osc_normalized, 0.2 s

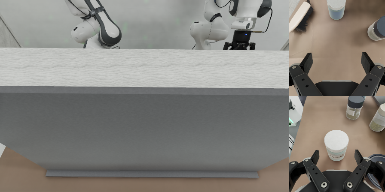R 354 -58 136, 6 80 -60, 100 -8 0, 87. L 372 448 273, 47 0 -88, 0 -100 0, 88. Camera 1055 -30 879, -60 0 -80, -1 100 1

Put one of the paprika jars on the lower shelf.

[0.010, 0.081, -0.063, 0.000, 0.000, 0.000, -1.00, 0.000, 0.000, 0.000, 0.000, 0.000, 0.000, -1.00]
